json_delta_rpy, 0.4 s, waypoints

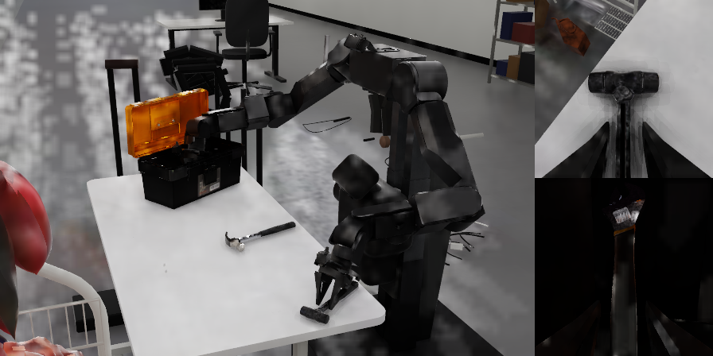R 512 -368 64, 17 27 -95, 51 -85 -15, 44. L 401 485 20, 51 35 -78, 56 -83 0, 32. Camera 980 1692 822, -32 -88 -34, -94 34 0

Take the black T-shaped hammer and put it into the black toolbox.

{"right": {"position": {"x": -3.0, "y": -2.8, "z": 46.9}, "rotation": {"roll": 2.9, "pitch": -7.9, "yaw": -0.7}, "grip": 0.48}, "left": {"position": {"x": -0.9, "y": 2.4, "z": 2.4}, "rotation": {"roll": 0.1, "pitch": -0.2, "yaw": -0.4}, "grip": 0.00}}
